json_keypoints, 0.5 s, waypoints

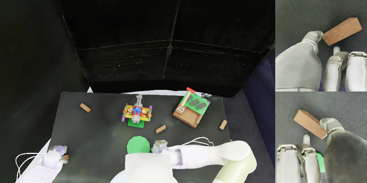R 321 -130 30, 22 -33 -92, -63 -77 12, 40, tips -43 -78 197, -41 -127 195, -18 -81 94, 4 -77 91, 19 -89 78. L 298 476 28, -19 6 -98, 93 34 -16, 41, tips -46 77 196, -44 128 196, -19 77 97, 5 76 97, 19 85 80. Camera 75 38 1285, 47 -2 -88, -2 -100 1
{"right": {"points": [294.6, -90.2, 139.9, 340.3, -106.7, 26.1, 302.5, -153.1, 33.6], "thumb": [-43.2, -78.5, 196.6], "index": [-40.7, -126.7, 195.5], "middle": [-17.8, -80.9, 93.8], "ring": [3.8, -77.5, 91.1], "little": [19.0, -89.1, 77.6]}, "left": {"points": [320.4, 469.1, 146.0, 325.8, 486.7, 23.6, 269.4, 466.2, 33.3], "thumb": [-46.2, 76.8, 196.0], "index": [-44.3, 128.3, 196.1], "middle": [-19.2, 77.2, 97.2], "ring": [4.6, 75.9, 97.2], "little": [18.6, 85.4, 80.4]}}

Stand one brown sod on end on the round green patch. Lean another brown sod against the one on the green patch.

{"right": {"points": [297.1, -94.4, 128.6, 342.3, -111.3, 14.8, 305.1, -157.0, 22.3]}, "left": {"points": [317.8, 469.6, 134.6, 322.6, 487.0, 12.3, 267.3, 466.8, 21.7]}}
